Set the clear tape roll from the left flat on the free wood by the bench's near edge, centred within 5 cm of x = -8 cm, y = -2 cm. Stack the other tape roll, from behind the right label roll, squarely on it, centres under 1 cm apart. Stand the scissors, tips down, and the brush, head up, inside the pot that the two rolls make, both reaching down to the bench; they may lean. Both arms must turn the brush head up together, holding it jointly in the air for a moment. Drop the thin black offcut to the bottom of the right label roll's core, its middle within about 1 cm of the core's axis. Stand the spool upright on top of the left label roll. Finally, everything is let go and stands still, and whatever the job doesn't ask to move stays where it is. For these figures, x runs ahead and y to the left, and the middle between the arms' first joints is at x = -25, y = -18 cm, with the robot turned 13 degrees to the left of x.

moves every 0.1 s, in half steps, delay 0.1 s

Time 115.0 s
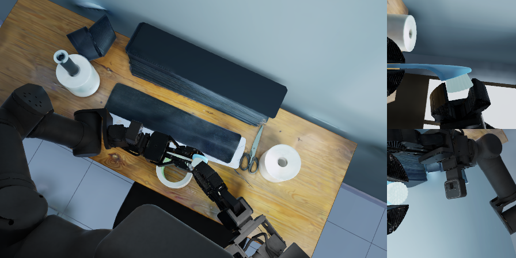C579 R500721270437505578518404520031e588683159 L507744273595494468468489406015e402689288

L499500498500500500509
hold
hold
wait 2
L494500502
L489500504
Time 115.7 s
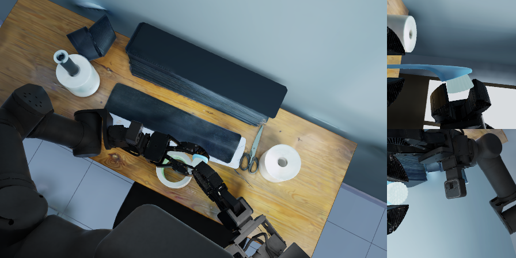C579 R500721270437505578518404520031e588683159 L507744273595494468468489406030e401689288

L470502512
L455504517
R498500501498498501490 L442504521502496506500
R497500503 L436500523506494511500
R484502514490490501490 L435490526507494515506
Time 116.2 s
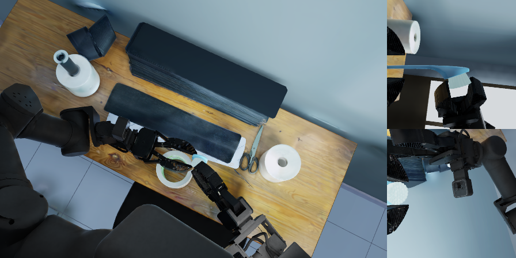C579 R500721270437505577518404521031e588683160 L497744276595497470469490405030e396685287

R470504523482484502490 L437484527507492515506
R461498534477478501490 L438480529509492514509
R453500537473474501490 L439480527507492515506
R453500541475474502490 L440476528507490515508
R453502541475476502490 L439476527509492514506
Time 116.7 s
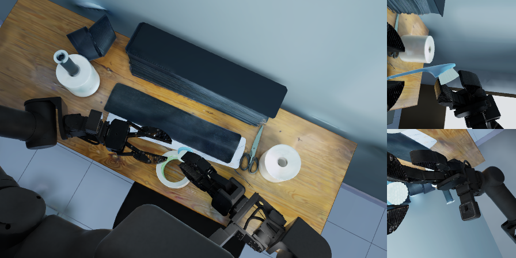C579 R490724276424519562514412545031e587690169 L480741282597511476477492403040e380670285

R459508535473476501490 L437476527509492516508
R461510530475474502490 L439476527508492516505
R474528517484482501490 L447478524506492513505
R485540507489488499490 L454480521508494510500
R492554490492494501490 L463484516505494509500
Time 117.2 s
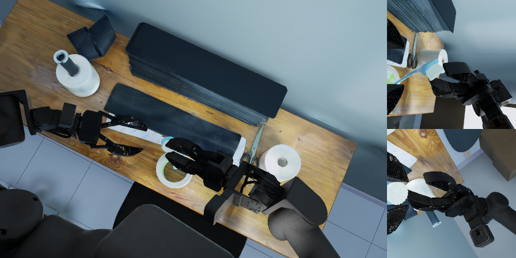C579 R481729282414529541504423564031e582698186 L465736288595525484485496401049e368655277

R498554488 L468486519504494507500
R498558482 L475488513504496505500
R496554482 L478492511504498505500
R496530489e485512492 L489494506
R497524491e485510492 L490494508503498503500
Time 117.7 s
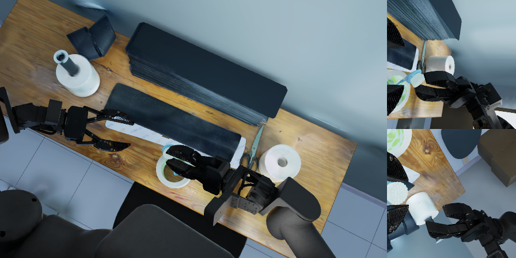C579 R481742279413530539503424565031e580700187 L458733291594531488488498401050e363649271

R497524492 L488494508
R498522494 L492496507
R496518493 L494496506501498502500
R496518493 L490496508
R497516492 L494496506
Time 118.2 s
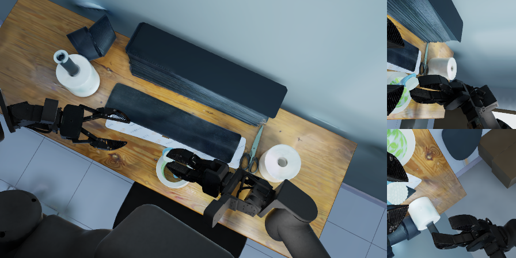C579 R481747278413530539503424565031e578701186 L456732292594533489489499401050e362647269

R496512493 L496498506503500501500
R496512493 L494498506
R496512493 L493498504
R496510495 L497498503
R496508495 L499498504
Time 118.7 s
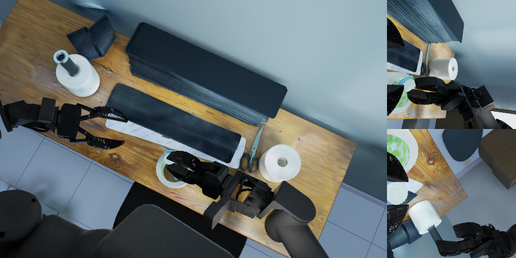C579 R481750277413530539503424565031e577702186 L454732293593534489489500401050e362646268

R496508495 L499498504
R496508495
R496508495
R497504497
R497500497
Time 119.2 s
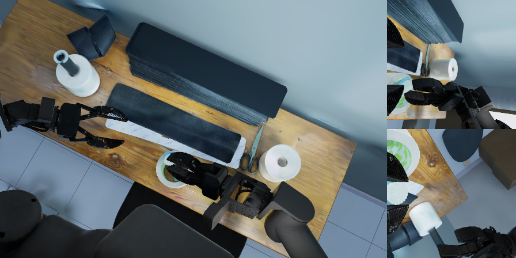C579 R481752276413530539503424565031e576702186 L454731293594534490489500401050e362646268

R497498497
R497500497
R497500497
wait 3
R498500501500500500514
R500500500500500500514
